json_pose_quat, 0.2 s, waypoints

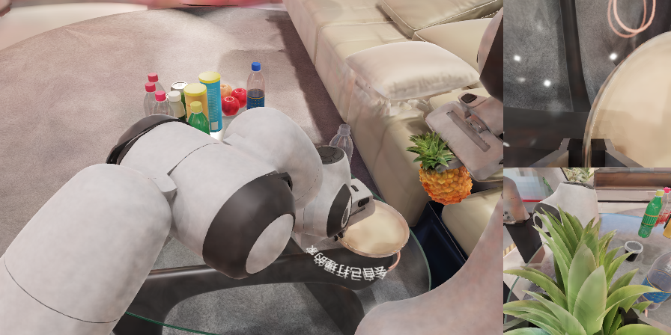R 472 -470 252, 0 76 -64, 100 0 0, 50. L 473 -294 21, 6 -24 -97, 25 -94 25, 6. Camera -114 -4 743, 77 -10 -63, -12 -99 1
{"right": {"position": [0.472, -0.470, 0.252], "rotation": [0.298, -0.641, -0.641, -0.299], "gripper": 0.050}, "left": {"position": [0.473, -0.294, 0.021], "rotation": [0.125, 0.984, 0.129, 0.014], "gripper": 0.006}}

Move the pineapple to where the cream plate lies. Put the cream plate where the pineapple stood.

{"right": {"gripper": 0.009}, "left": {"rotation": [0.126, 0.984, 0.128, 0.015], "gripper": 0.028}}
